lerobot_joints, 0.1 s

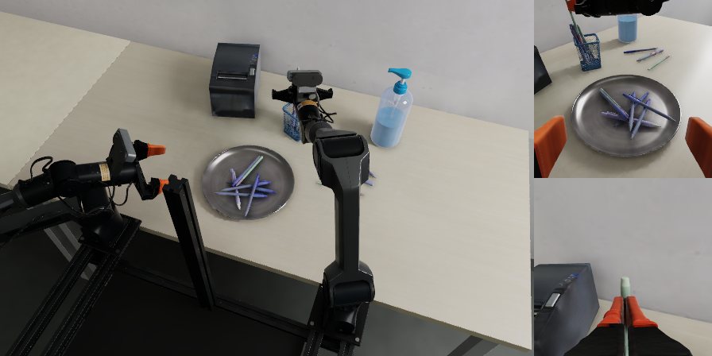R joints 19 125 -76 0 -37 7, 534 -17 196, 89 46 -8, 45 -89 -8, 5. L joints -45 6 -6 0 23 0, 127 177 193, 68 -66 -31, -70 -71 -3, 99. Camera -398 -278 1019, 56 21 -80, 36 -93 0
{"right_j1.pos": 18.8, "right_j2.pos": 124.9, "right_j3.pos": -75.8, "right_j4.pos": 0.1, "right_j5.pos": -36.5, "right_j6.pos": 6.6, "right_grip.pos": 5, "left_j1.pos": -44.7, "left_j2.pos": 5.7, "left_j3.pos": -5.9, "left_j4.pos": -0.1, "left_j5.pos": 23.3, "left_j6.pos": 0.1, "left_grip.pos": 99}

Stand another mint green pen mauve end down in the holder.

{"right_j1.pos": 19.4, "right_j2.pos": 128.0, "right_j3.pos": -73.3, "right_j4.pos": 0.3, "right_j5.pos": -42.7, "right_j6.pos": 6.9, "right_grip.pos": 2, "left_j1.pos": -44.7, "left_j2.pos": 5.7, "left_j3.pos": -5.9, "left_j4.pos": -0.1, "left_j5.pos": 23.3, "left_j6.pos": 0.1, "left_grip.pos": 100}
